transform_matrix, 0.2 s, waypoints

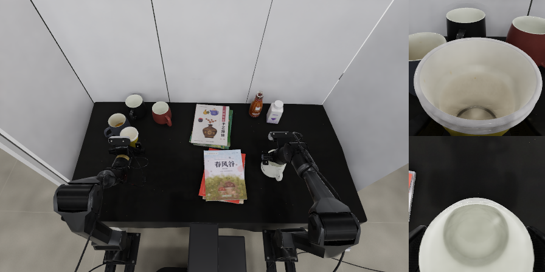R 297 -302 114, 33 0 -94, 1 -100 1, 87. L 400 298 88, 91 -2 -42, -2 -100 0, 56. Camera -117 3 970, 52 -2 -85, -2 -100 1
right matrix: 0.942 0.009 0.335 0.297 0.011 -1.000 -0.004 -0.302 0.335 0.008 -0.942 0.114; gripper: 0.087
left matrix: 0.417 -0.019 0.909 0.400 -0.008 -1.000 -0.018 0.298 0.909 0.000 -0.417 0.088; gripper: 0.056

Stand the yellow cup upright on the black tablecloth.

right matrix: 0.922 -0.059 0.383 0.310 -0.055 -0.998 -0.022 -0.326 0.383 -0.001 -0.924 0.128; gripper: 0.045
left matrix: 0.400 0.075 0.913 0.390 0.026 -0.997 0.071 0.336 0.916 -0.004 -0.401 0.088; gripper: 0.054
